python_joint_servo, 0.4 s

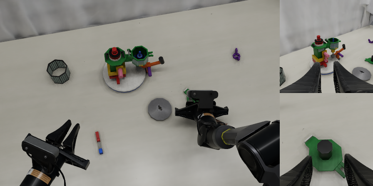R joints 19 109 -32 42 -35 -16, 374 -234 37, 75 -10 -65, -12 -99 1, 40. L joints -29 56 -14 4 -28 -3, 260 145 247, 84 -51 -17, -52 -86 0, 17. Camera -6 9 986, 42 -5 -91, -13 -99 0
right.servo_j([0.331, 1.908, -0.553, 0.727, -0.606, -0.285])
right.gripper.move(0.040)
left.servo_j([-0.504, 0.982, -0.237, 0.076, -0.494, -0.055])
left.gripper.move(0.017)

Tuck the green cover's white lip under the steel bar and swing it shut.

right.servo_j([0.305, 1.976, -0.612, 0.669, -0.624, -0.237])
right.gripper.move(0.041)
